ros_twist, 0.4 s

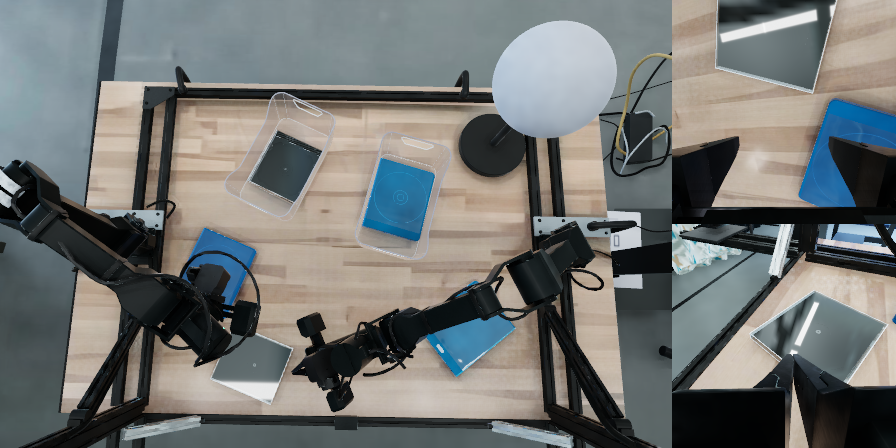R -265 101 68, -36 80 -48, 91 41 0, 0. L -154 236 100, -5 -29 -96, 16 94 -29, 79. Camera -146 25 1012, 20 0 -98, 2 -100 0

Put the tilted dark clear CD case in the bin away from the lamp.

right_twist: {linear: {x: 0.000, y: 0.000, z: 0.000}, angular: {x: 0.00, y: 0.00, z: 0.00}}
right_gripper: {position: 0.000}
left_twist: {linear: {x: -0.074, y: 0.010, z: -0.050}, angular: {x: 0.04, y: 0.00, z: 0.04}}
left_gripper: {position: 0.080}
